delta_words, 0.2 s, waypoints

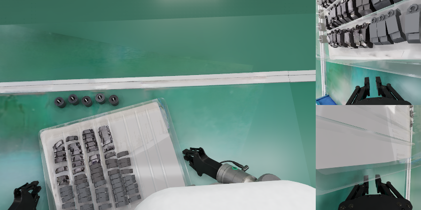R 88 851 120, -62 64 46, -21 -70 69, 14. L -362 853 26, 12 70 70, 19 68 -71, 14. Camera 890, 0 95 31, 100 0 0

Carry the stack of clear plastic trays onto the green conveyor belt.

R left 15 down 12 away 2 tipaway 2 tipleft 1 close 1 L right 13 down 10 away 18 tipaway 3 ccw 2 tipleft 2 close 1
